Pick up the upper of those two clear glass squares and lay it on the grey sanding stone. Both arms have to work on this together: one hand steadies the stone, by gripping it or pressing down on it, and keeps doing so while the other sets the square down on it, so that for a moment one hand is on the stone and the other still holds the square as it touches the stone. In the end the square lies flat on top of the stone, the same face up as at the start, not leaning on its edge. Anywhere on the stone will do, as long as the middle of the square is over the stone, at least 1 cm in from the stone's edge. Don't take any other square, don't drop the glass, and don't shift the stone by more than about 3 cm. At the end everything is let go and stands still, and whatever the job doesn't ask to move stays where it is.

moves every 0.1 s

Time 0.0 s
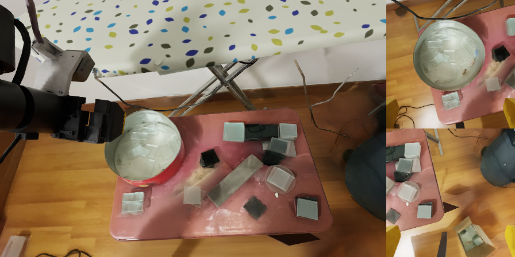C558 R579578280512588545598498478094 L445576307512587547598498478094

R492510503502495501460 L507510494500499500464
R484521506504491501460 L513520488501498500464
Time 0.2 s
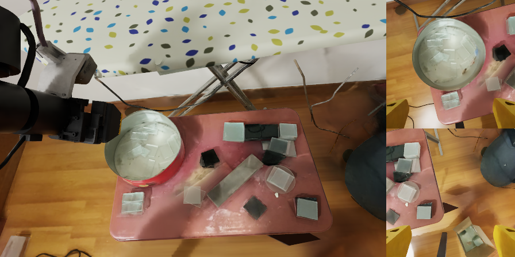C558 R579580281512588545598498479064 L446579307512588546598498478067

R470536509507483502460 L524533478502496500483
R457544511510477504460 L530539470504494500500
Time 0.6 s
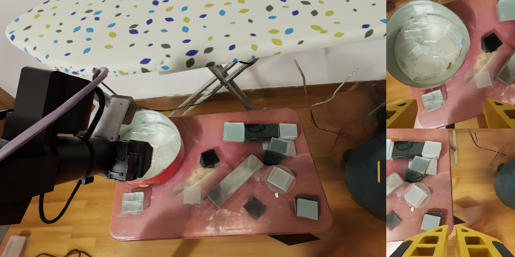C558 R568597286500583556600499501003 L459595296513587548597499475059

R443557515511468507495 L529556470504485500500
R442557515510467507500 L527557473504483500500
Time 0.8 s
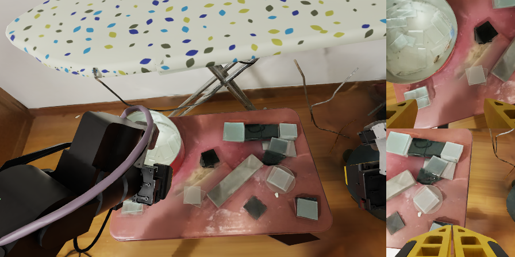C558 R560608290489579561599501517000 L466606290512587548597500476059

R442556516510467506500 L525558478505482500500
R442556517510467506500 L524559481506481499500
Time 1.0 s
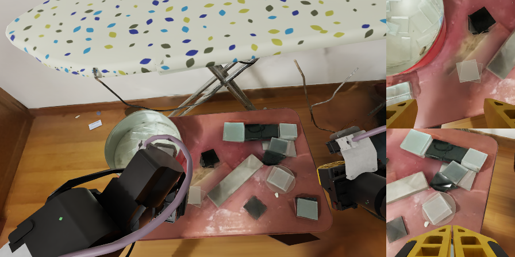C558 R552617294478573564594499533000 L473617285510587549598500480059

R446555516508469506500 L520556488507482499500
R450553513506471506500 L517554493506483499500
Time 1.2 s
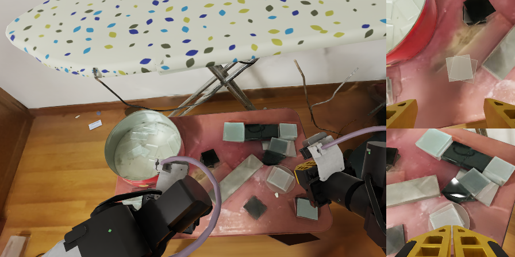C558 R545627299467570564588499547000 L478628282507586551599501485059

R458542513505477506500 L511545501506485499500
R463534511503482505500 L507539505505489499500
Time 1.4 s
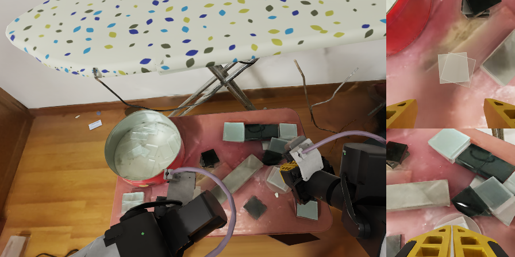C558 R539634302459567562583498556000 L480636282505585553600500491059

R472524508501489504500 L502527508504492500500
R478517506499493503500 L499520508502495501500
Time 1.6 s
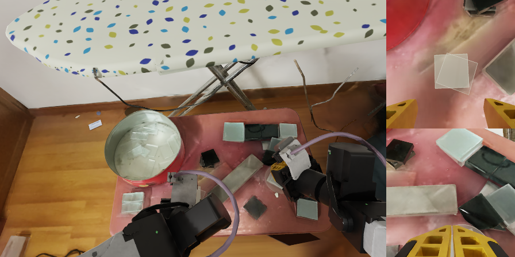C558 R535638304456566561580498560000 L481641283503584554600500495059

R486509502499496503500 L498509506502498501500
R491503500499498502500 L497503504
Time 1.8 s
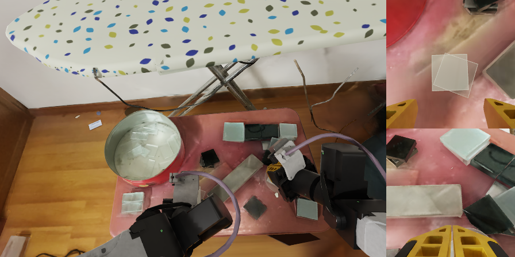C558 R534640304455567559579499562000 L482643284503584554600500495059

R494499500 L497500504
R494499500 L498499504
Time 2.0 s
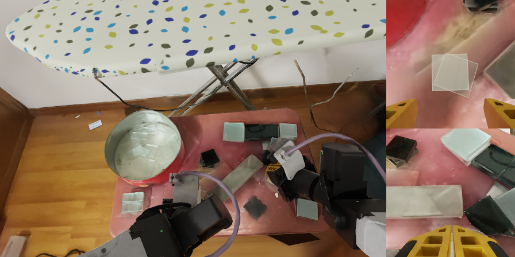C558 R534640304454566559579499562000 L481643284503584554600500495059

R495499500 L497499504
R495499500 L497499504
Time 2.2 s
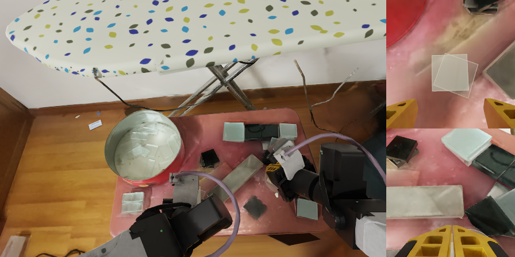C558 R533640304454566559578499562000 L481643284503584554600500495059

R496499500 L497499503
R497499500 L498499502
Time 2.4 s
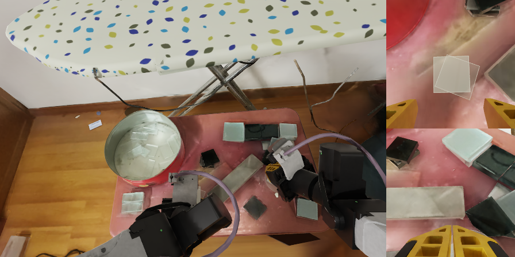C558 R533640304454566559579499562000 L481643284502584555600500496059

R498499500
R498499500
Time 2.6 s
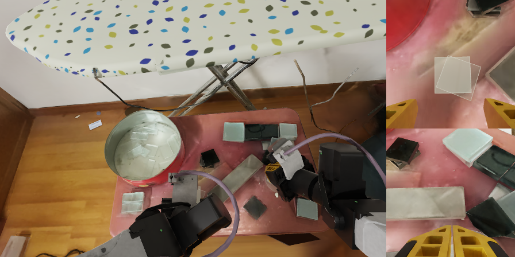C558 R533640304454566559578500562000 L481643284502583555600501496059

hold
hold
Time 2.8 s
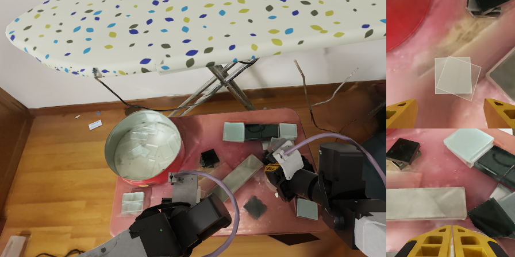C558 R532639304453566559578500562000 L481643284502583555600501496059

hold
hold
R493505509 L501507507501499499500
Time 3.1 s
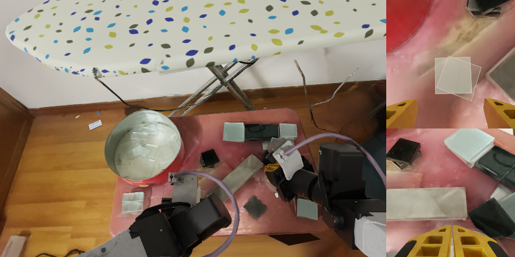C558 R532640304453566559578500563000 L481643285502583556600500496059

R487511516 L502514513501498498500
R485515520 L500521514
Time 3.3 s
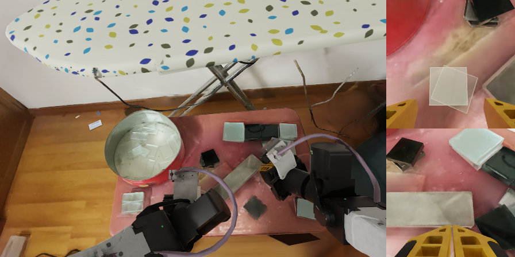C558 R529643306451566557577502564000 L482645288503581558600497498059

R488512523 L498523510499500501500
R493507521501503499500 L499519505
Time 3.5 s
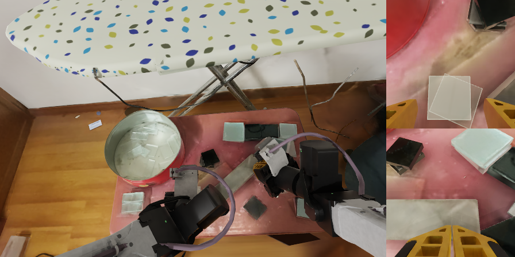C558 R526646308450566557576502565000 L482648291503581559600497499059

R497506516501503499500 L500516500498502501500
R501502512502503499500 L501511498497502501500
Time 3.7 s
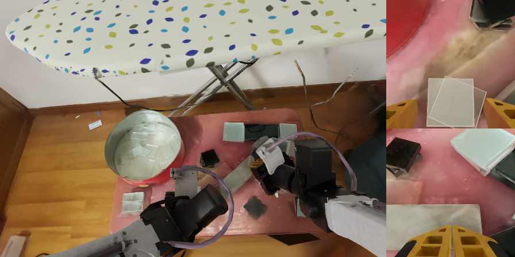C558 R525647309450566557577503564000 L481650291502581559600498499059

R503498509502502498500 L501507497497501501500
R504496508502502498500 L501504497
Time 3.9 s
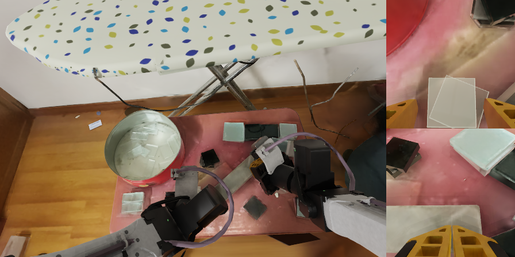C558 R525648310450566557577503564000 L481651291502581559600498499059

R504496508502502498500 L502503498
R503496508502502498500 L502503498
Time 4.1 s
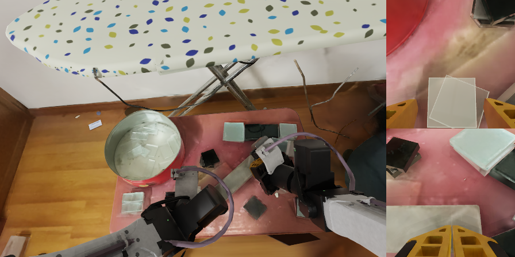C558 R525648310450566557577503564000 L481651291502581559600499499059

R503496508502502498500 L502503498
R503496506 L502501498
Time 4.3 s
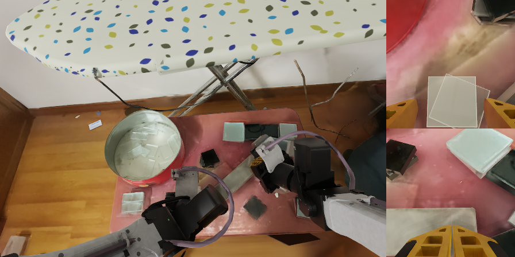C558 R525647311452565558577501563000 L481652291502582558600499498059

R502498503 L502500499
R501499502
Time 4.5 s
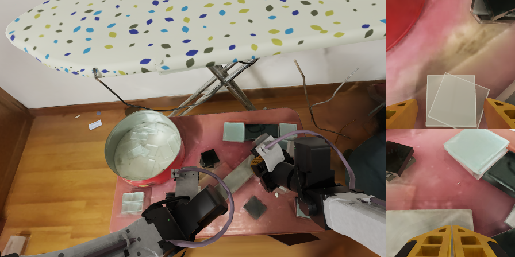C558 R526647312452566559578500563000 L481652290502582557600498498059

hold
hold
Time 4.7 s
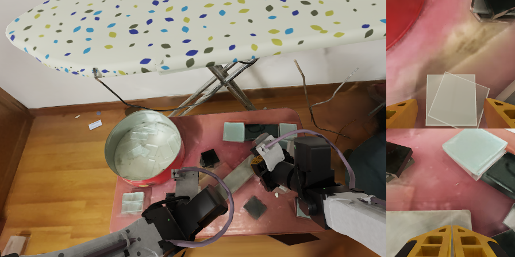C558 R526647312453565559578500563000 L481652290502582557600499498059

hold
L502499501
L502498501
L501499501
L501500501
L501501500500500500500
L500502500
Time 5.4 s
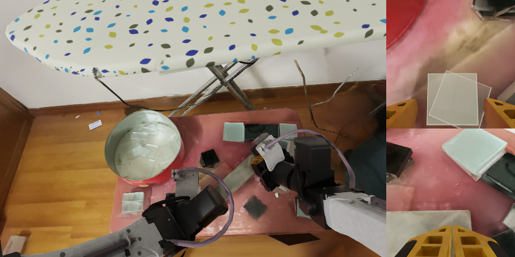C558 R526647312453565559578500563000 L481652290502583556600499498059

L500502500
L500502500500500501500
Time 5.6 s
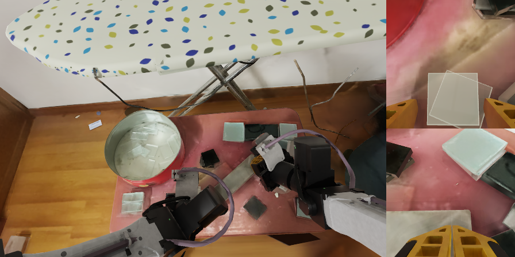C558 R526647312453565559578500563000 L481653290501583556600500498059

L500503500
L500502500
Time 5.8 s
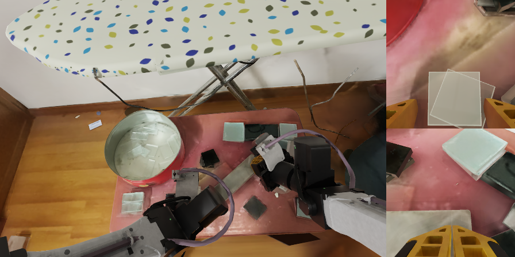C558 R526647312453565559578500563000 L481653290501583556600501498059

L501501500500500500500
L500502500
L500502500
L500500500
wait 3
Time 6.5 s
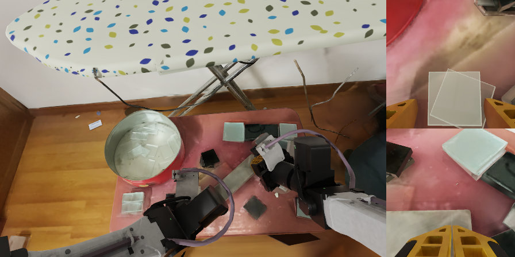C558 R526647312453566559578500563000 L481653290500583556600501498059

L500499500500500500482
L501499500500500499482
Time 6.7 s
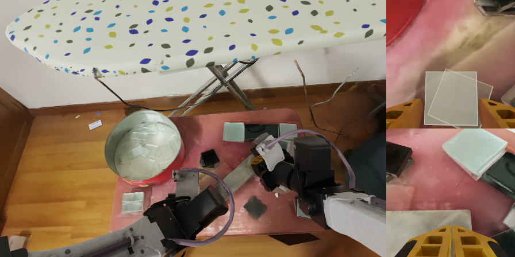C558 R526647312453566559578500563000 L481653290501583556600501498048

L501499500500500499492
L500499500500500500495
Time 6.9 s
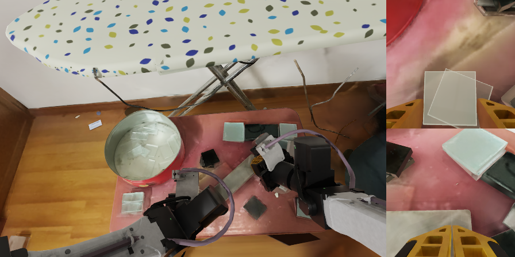C558 R526647312453566559578500563000 L481653290501583556600501498046

L500499500500500500495
L500499500500500500495
R499501500 L503492502502500497505
R499503501 L506486504504500494500
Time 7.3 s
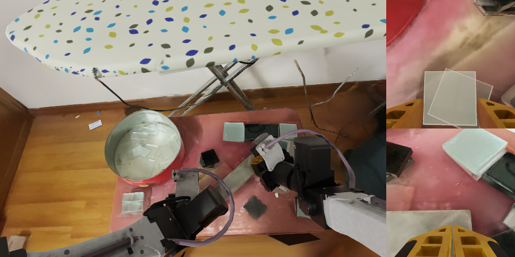C558 R526647312453566559578500563000 L481653290501583556600500498046

R499504501 L511472504505500495500
R499505502 L515462503505500497500
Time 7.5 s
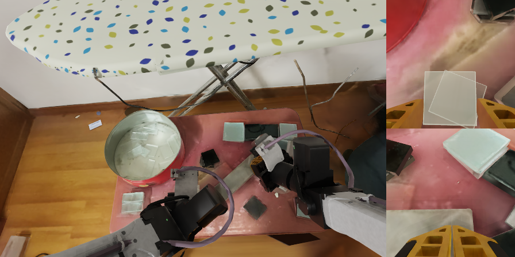C558 R526648312453566558578500563000 L481649290502583556600499498046

R499506502 L532462505507499497500
R499506502 L548467507510499496500
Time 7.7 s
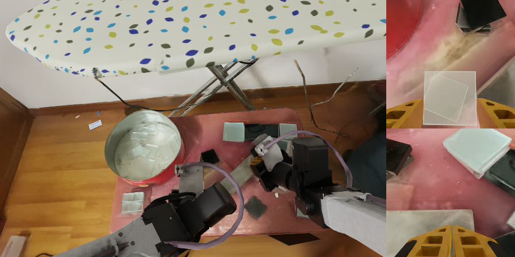C558 R525648312453566559578500563000 L487643290504581558600497497046

R500507501 L550487505511498498500
R500508500 L545504503510497501500
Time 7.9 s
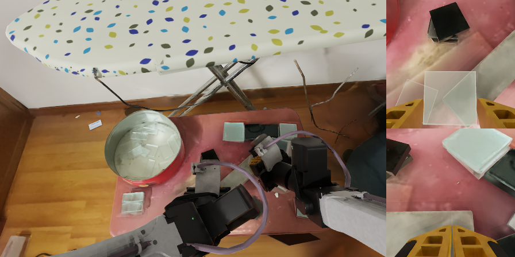C558 R525649313452565559578500563000 L496641290505579561600497495046

R500509499 L529513503508496501500
R501511498 L519512504507496499500
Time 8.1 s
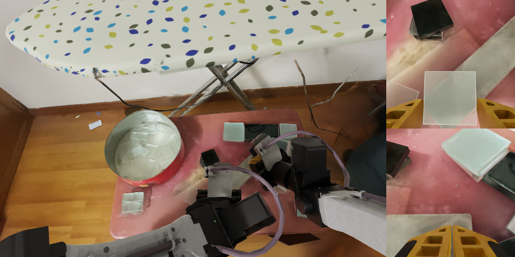C558 R525649313452564560578499563000 L501644291504577563600498497046

R501511496 L508506504505497499500
R501511495 L505501502504498500500
